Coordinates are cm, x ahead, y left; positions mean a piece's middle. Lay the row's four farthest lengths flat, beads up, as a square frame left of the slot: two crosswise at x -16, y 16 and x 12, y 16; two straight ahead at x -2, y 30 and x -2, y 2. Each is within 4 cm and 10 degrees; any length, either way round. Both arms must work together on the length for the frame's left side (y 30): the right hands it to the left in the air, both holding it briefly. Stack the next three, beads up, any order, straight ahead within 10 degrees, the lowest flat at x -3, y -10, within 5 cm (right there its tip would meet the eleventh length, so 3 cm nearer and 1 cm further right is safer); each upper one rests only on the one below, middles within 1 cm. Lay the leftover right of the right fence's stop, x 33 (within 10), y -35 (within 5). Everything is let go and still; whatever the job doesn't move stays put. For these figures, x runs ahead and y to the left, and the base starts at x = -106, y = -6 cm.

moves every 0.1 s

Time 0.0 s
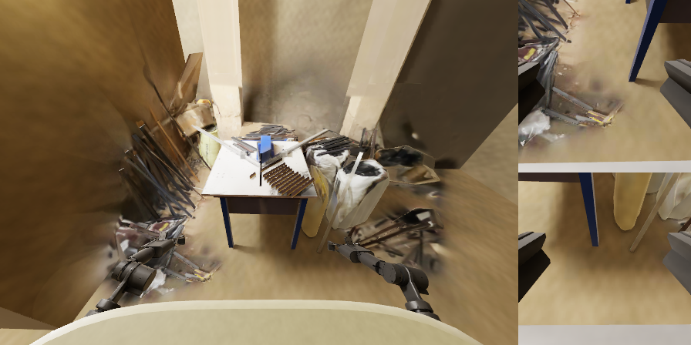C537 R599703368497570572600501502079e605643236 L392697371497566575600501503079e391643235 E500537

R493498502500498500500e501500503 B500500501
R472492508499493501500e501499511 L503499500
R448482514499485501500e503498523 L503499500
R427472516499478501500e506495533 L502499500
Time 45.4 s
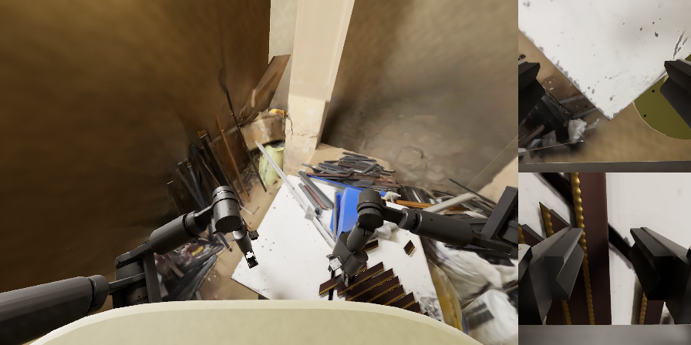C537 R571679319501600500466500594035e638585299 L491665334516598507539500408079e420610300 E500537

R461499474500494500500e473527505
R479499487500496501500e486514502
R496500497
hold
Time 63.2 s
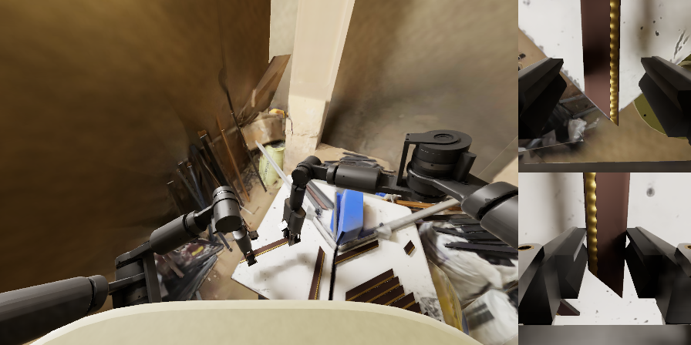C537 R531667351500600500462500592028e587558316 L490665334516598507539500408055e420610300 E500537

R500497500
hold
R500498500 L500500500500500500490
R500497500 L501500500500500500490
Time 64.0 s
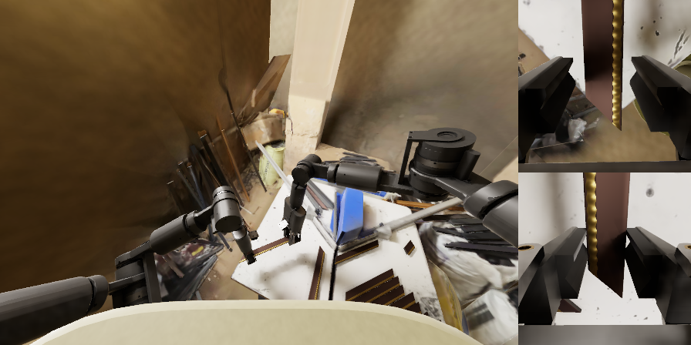C537 R531665350500600500462500592028e588556316 L490665334516598507539500408042e420610300 E500537

R500497500
R500497500
R500497501
R500497500e503504500
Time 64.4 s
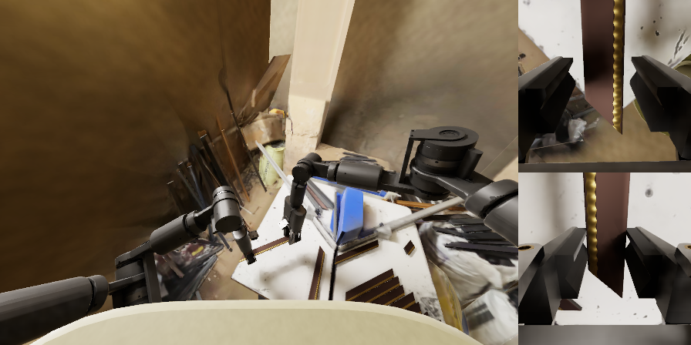C537 R531664351500600500462500592028e588556316 L490665334516598507539500408042e420610300 E500537

Re503505500 L500500500500500500477
L501500500500500500477
L500500500500500500484
L500500500500500500493
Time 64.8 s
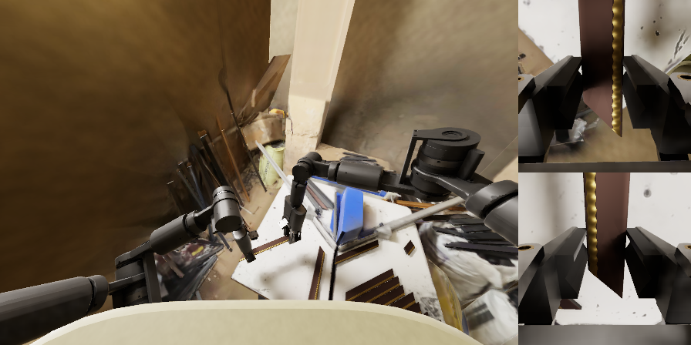C537 R531663351500600500462500592028e589557316 L490665334516598507539500408028e420610300 E500537

L500500500500500500493
L500500500500500500493
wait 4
R500500501500499500514
R500500500500499500511
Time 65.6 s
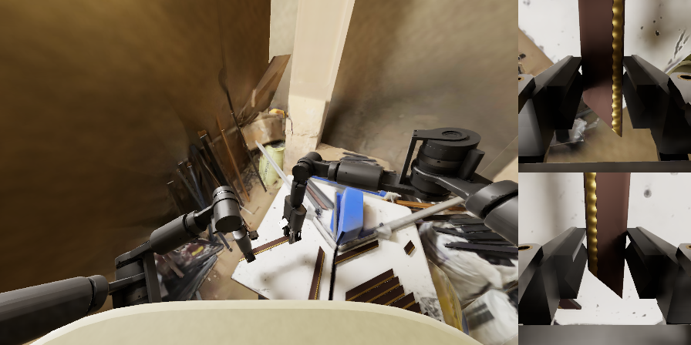C537 R531663350500600500461500592032e589557316 L490665334516598507539500408028e420610300 E500537

R500500500500500500509
hold
R500494500
R500488500
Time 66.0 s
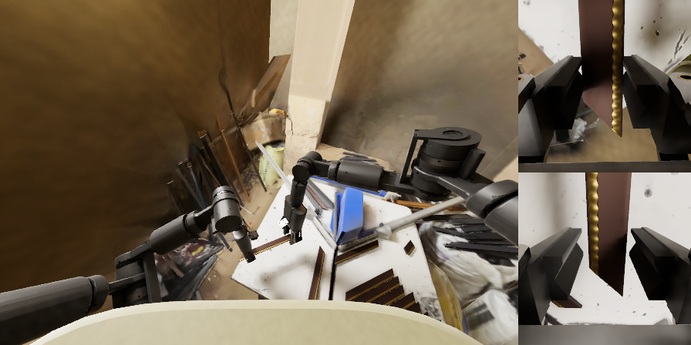C537 R531662350500600500461500592036e589556316 L490665334516598507539500408028e420610300 E500537

R500485500
R500485500
R500486501
R500488501
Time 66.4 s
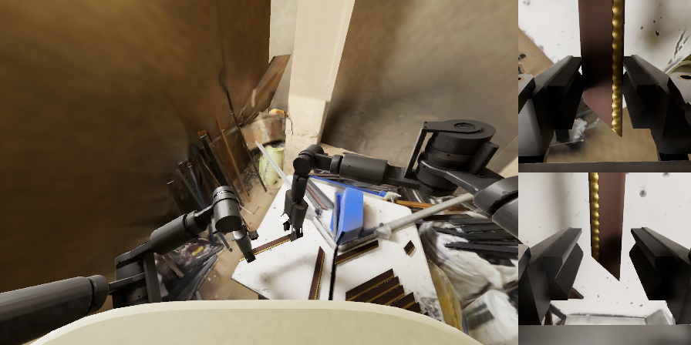C537 R531656350500600500461500592036e589552316 L490665334516598507539500408028e420610300 E500537

R500488500
R500487500
R500486500
R500486500
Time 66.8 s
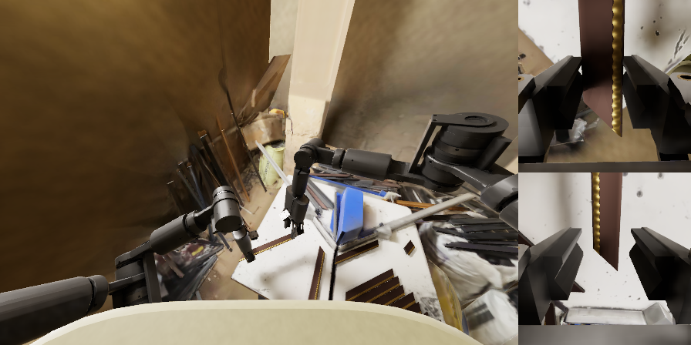C537 R531650350500600500461500592036e590549316 L490665334516598507539500408028e420610300 E500537

R500486501
R500487501
R500493500
Re502504501
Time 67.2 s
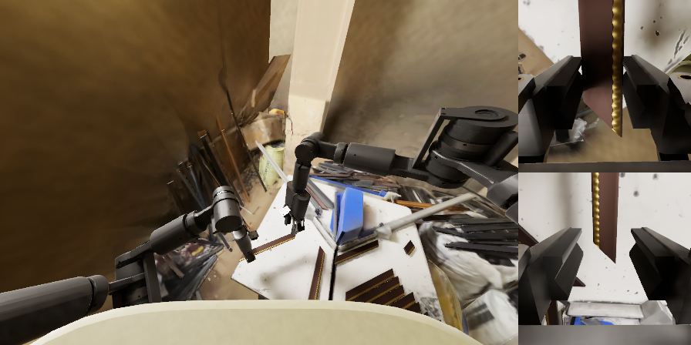C537 R531646351500600500461500592036e590547315 L490665334516598507539500408028e420610300 E500537

Re502505501
hold
hold
hold
R501503498499500501500e503504501
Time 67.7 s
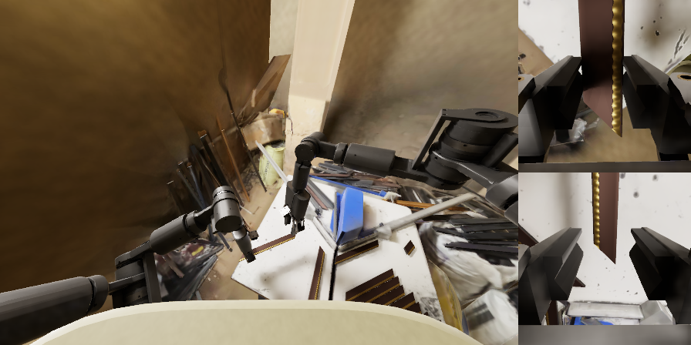C537 R531646350500600500461500592036e591549315 L490665334516598507539500408028e420610300 E500537

R503509493496499503500e511512502
R507517485493498505500e522523503
R511523479492499508500e533533502
R516527477491499510500e543542498
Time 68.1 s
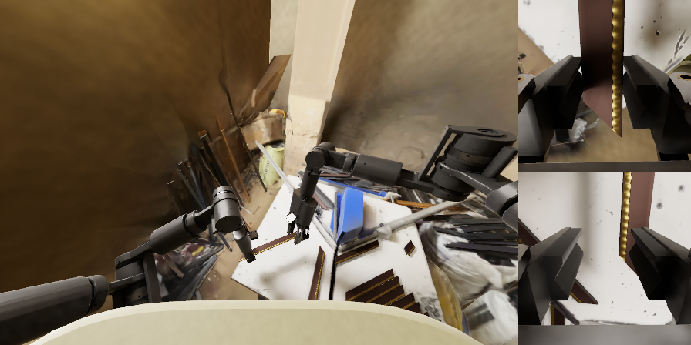C537 R534654343490599490459505591036e602559315 L490665334516598507539500408028e420610300 E500537

R523529478491499511500e549549492
R531530480492501511500e554552484
R542530483495503510500e558552474
R554530487498504508500e562549465
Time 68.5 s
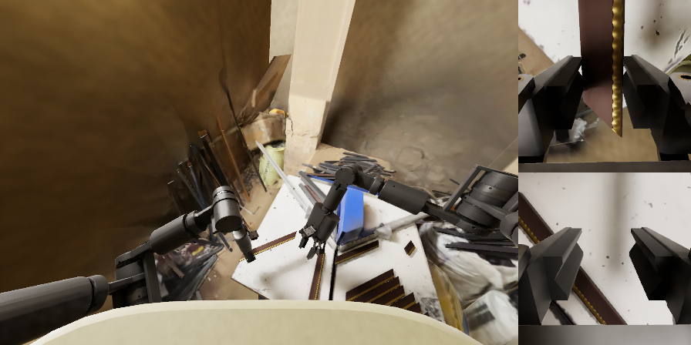C537 R549666335475595481458507591036e625580307 L490665334516598507539500408028e420610300 E500537

R567530491501505505500e561543456
R581530492503506501500e559534449
R592527492505506496500e556523446
R599523490506505492500e550513445
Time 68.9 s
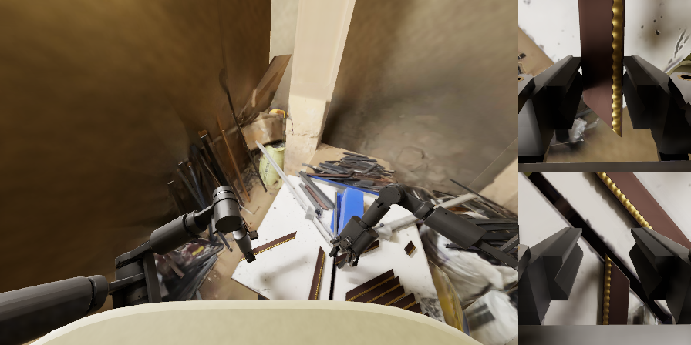C537 R583677332474596489464501593036e648592287 L490665334516598507539500408028e420610300 E500537

R600517487507504489500e544504447
R597509486506502487500e538495452
R588502486505500486500e530490461
R573498487504500487500e523489469
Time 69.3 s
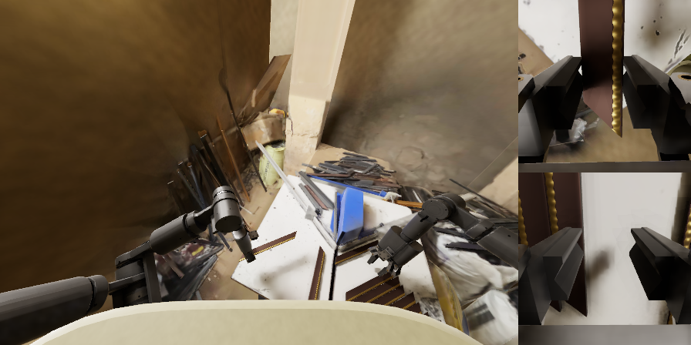C537 R621680326492600498466499594036e663591269 L490665334516598507539500408028e420610300 E500537

R552497490503499490500e515490478
R531497494501499494500e509493488
R513499497e503497496
R503499500
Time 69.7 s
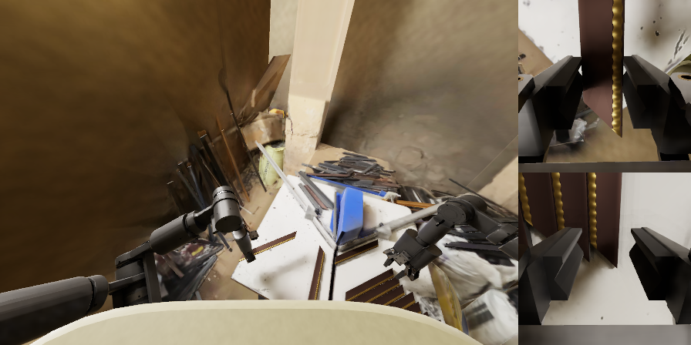C537 R632679324500600499465500594036e666588264 L490665334516598507539500408028e421610300 E500537

hold
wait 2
L500502501500497500490e501502498
L498508503500489500490e502507493
L495516506500481500490e503514487
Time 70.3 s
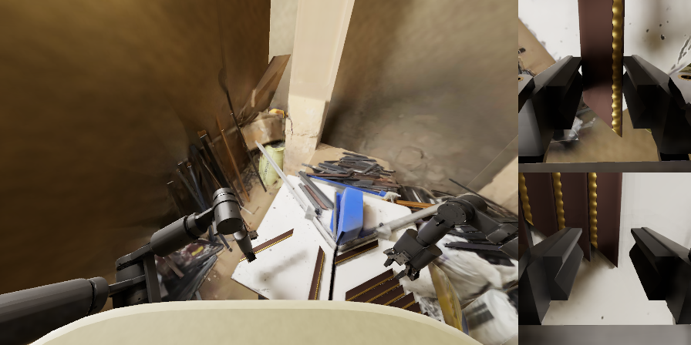C537 R632679324500600499465501594036e666589264 L490667335515599508549500413028e421612298 E500537

L492522506500474500490e504519482
L490526505500470500490e505521478
L488527503500470500490e506520477
L487524501500473500490e505518478
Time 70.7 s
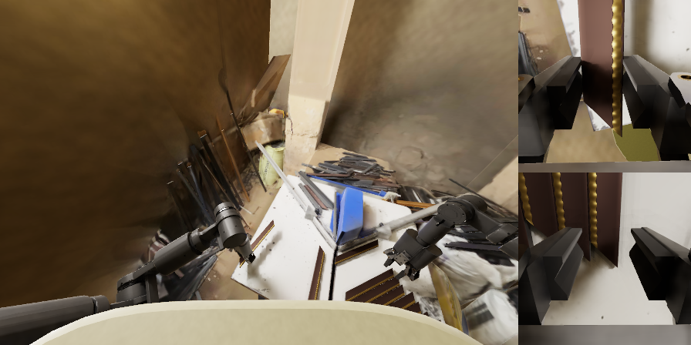C537 R632679324500600499465501594036e666589264 L485677337510599514582500442028e423620290 E500537

L488519500500478500490e504514482
L492512499500487500490e503508489
L497505499500496500490e502503496
hold
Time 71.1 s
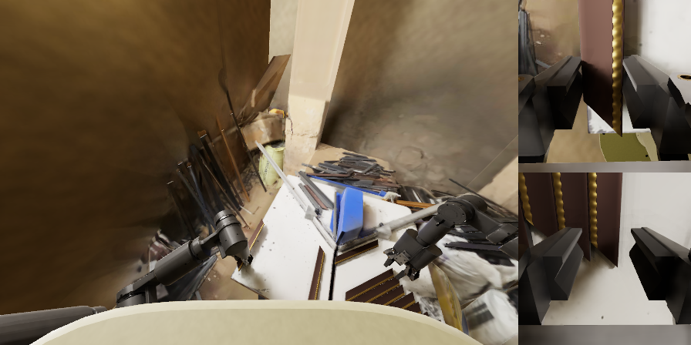C537 R632679324500600499465501594036e666589264 L482682337507599515590500456028e424623285 E500537

hold
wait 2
L500505500
L500510501
L500510501499499501490
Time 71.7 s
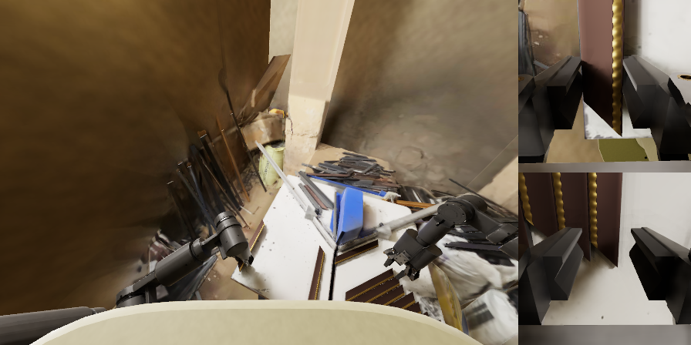C537 R632679324500600499465501594036e666589264 L482684337507599515590500457028e423623285 E500537

L500508500e495498505
L500506500e493499505
L500505500
L500503500500500500514
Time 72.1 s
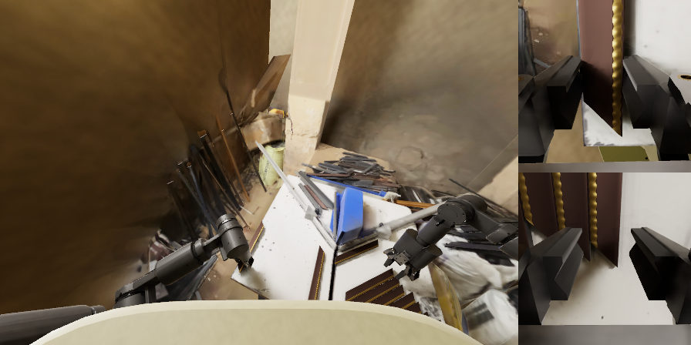C537 R632679324500600499465501594036e666589264 L482686337507599515590500457028e422623286 E500537

L500501500500500500512
L500500500500500500510
hold
L501493500
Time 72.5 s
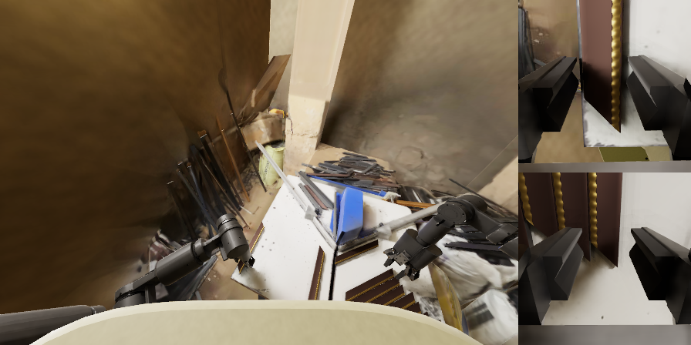C537 R632679324500600499465501594036e666589264 L482686337506599515590501457037e422623286 E500537

L501488500
L501486500e497495508
L501486500e497494509
L500487501
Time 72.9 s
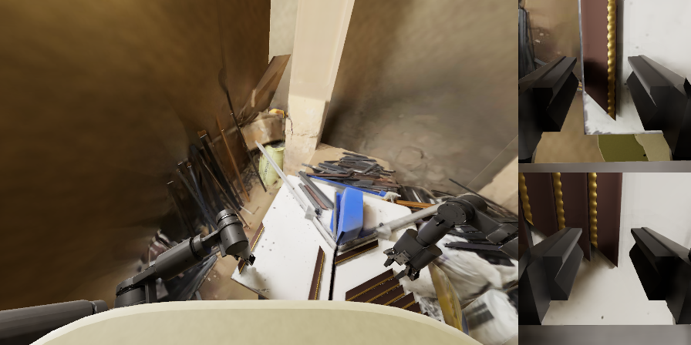C537 R632679324500600499465501594036e666589264 L483681337507599515590500457037e422621288 E500537

L500493500
hold
hold
hold
L491497503e494501501
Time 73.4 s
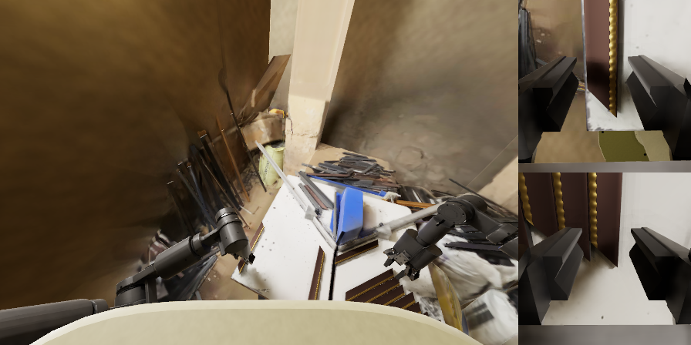C537 R632679324500600499465501594036e666589264 L482680337507599515590500457037e421621289 E500537

L468489510e481503503
L443480518e468504505
L430473520e463503506
L433472517e465501505
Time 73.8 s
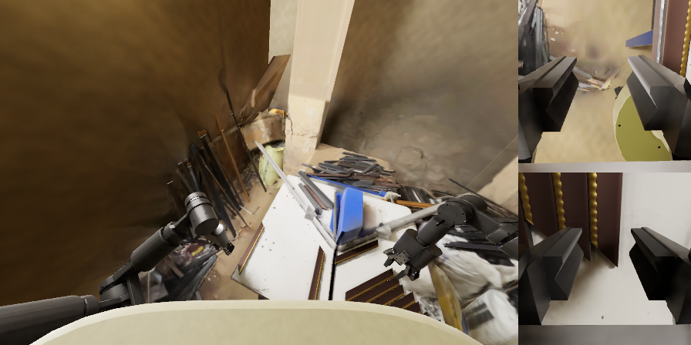C537 R632679324500600499465501594036e666589264 L459670343507599515590500457037e410622291 E500537

L456481511501500500500e477500503
L482492505e490500500
L497499501
hold
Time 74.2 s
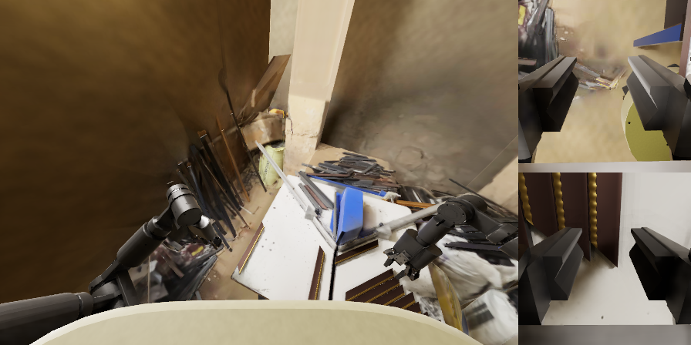C537 R632679324500600499465501594036e666589264 L450667346507599516591501458037e405622291 E500537

hold
hold
R505503503501500500482
R509506506501500500482
R510507507500501500487
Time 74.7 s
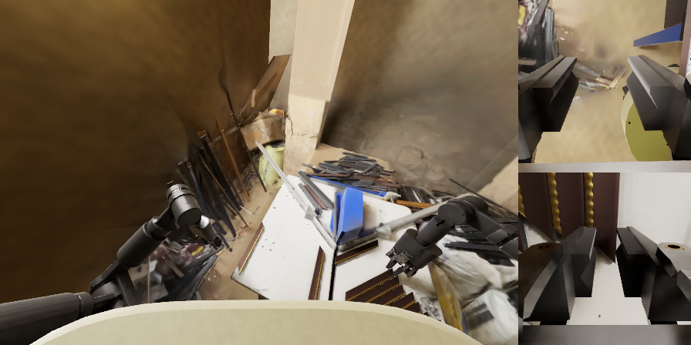C537 R634680326500600500465500594015e666589264 L450667346507599516591501457037e405622291 E500537

R509506507
R509506507
R510506507
R510506507
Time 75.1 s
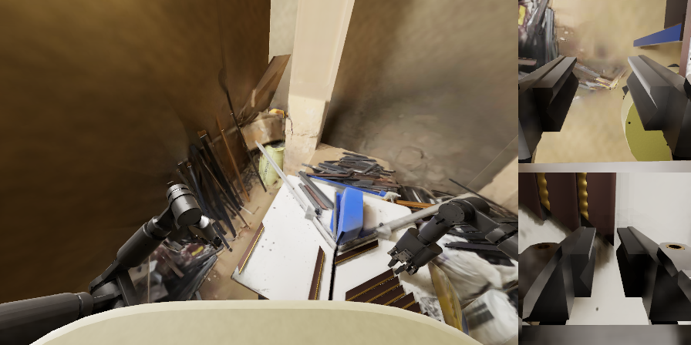C537 R639683328500600500465500594016e666590264 L450667346507599516591501457037e405622291 E500537

R509506507
R505506504
R501506501
R500506499
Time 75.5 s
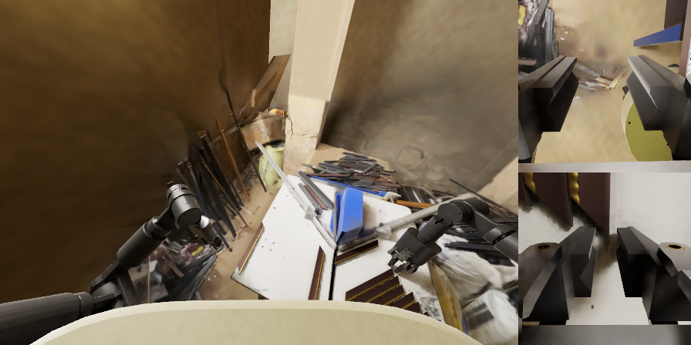C537 R641685330500600500465500594016e665591265 L450667346507599516591501457037e405622291 E500537

R500506499
R496504504500497499500
R492501509500495499500
R490500511500494500500
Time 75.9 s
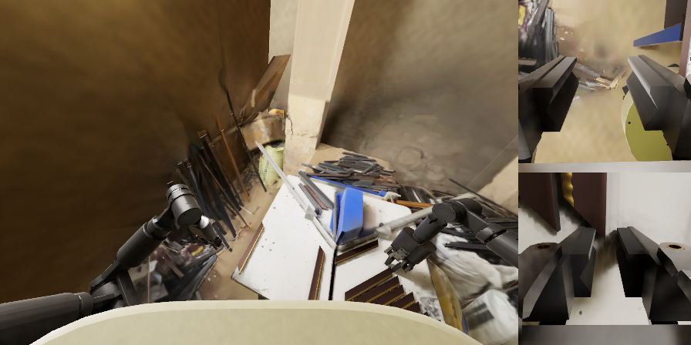C537 R639686332500600500461500592016e663593267 L450667346507599516591501457037e405622291 E500537

R490499511500494500500
R490499510500495500500
R491500509500496500500
R493500500500498500512
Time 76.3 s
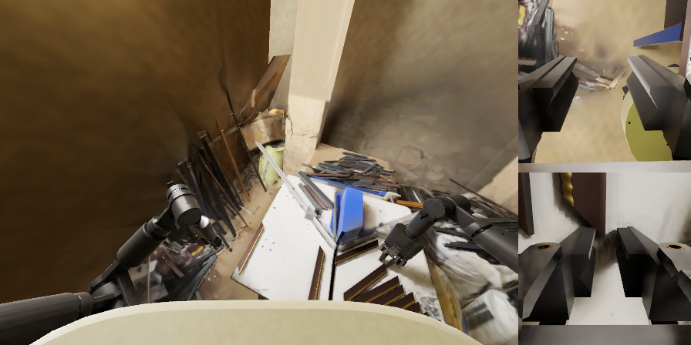C537 R635686336500600500454500589017e660595270 L450667346507599516591501457037e405622291 E500537

R495500491500499501512
R496500488500499501520
R497501489500500500514
R493501491500500499510
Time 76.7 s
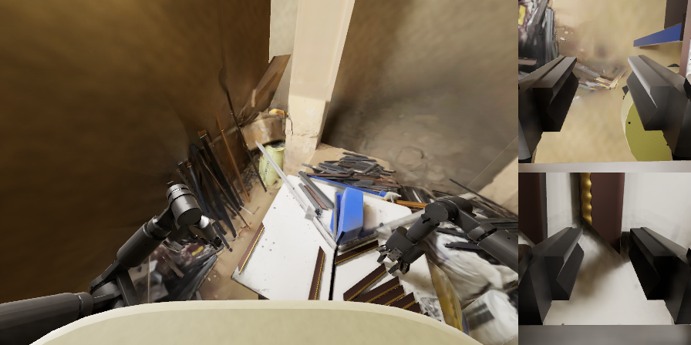C537 R633686332500600500454500589036e662594268 L450667346507599516591501457037e405622291 E500537

R489501493
R488501493
R488501493
R488501493
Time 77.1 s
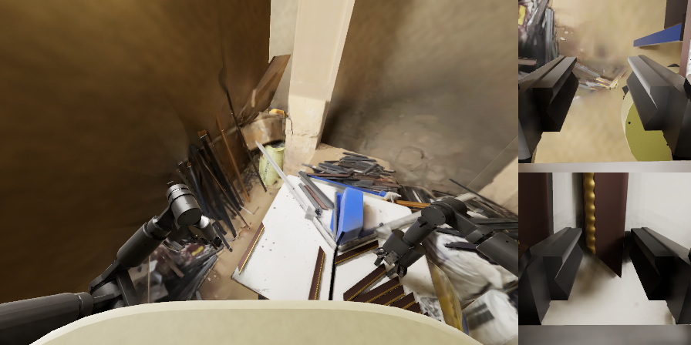C537 R628687329501600500454500589036e662595268 L450667346507599516591501457037e405622291 E500537

R488501493
R490502494
R495501497500500500482
R499500499500500500482
